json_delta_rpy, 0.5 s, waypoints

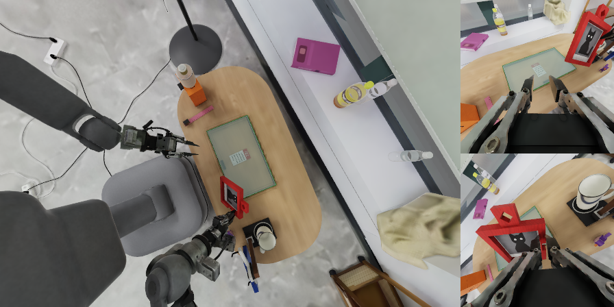R 352 -130 198, 61 7 -79, -34 -88 -34, 14. L 307 154 212, 72 -40 -57, -49 -87 0, 31. Camera 411 54 841, 2 6 -100, 93 -37 0

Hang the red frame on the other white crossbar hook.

{"right": {"position": {"x": -67.7, "y": -17.9, "z": -17.2}, "rotation": {"roll": -0.3, "pitch": -15.7, "yaw": 3.8}, "grip": 0.00}, "left": {"position": {"x": -1.3, "y": -0.4, "z": -0.3}, "rotation": {"roll": -0.1, "pitch": 0.2, "yaw": 0.0}}}
